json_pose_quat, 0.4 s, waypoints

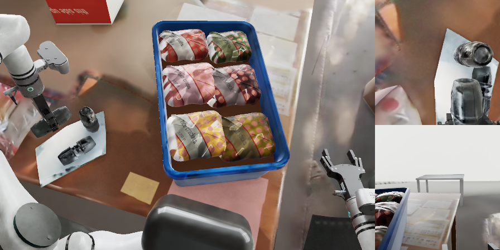R 420 -329 178, 93 25 -28, 25 -97 -3, 64. L 315 466 134, -14 -3 -99, -54 -83 10, 45. Camera 1 -2 952, 45 9 -89, 27 -96 3
{"right": {"position": [0.420, -0.329, 0.178], "rotation": [0.088, -0.794, -0.093, -0.594], "gripper": 0.064}, "left": {"position": [0.315, 0.466, 0.134], "rotation": [0.035, 0.955, -0.287, -0.060], "gripper": 0.045}}

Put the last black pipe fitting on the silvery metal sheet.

{"left": {"position": [0.314, 0.469, 0.050], "rotation": [0.040, 0.955, -0.288, -0.059], "gripper": 0.030}}
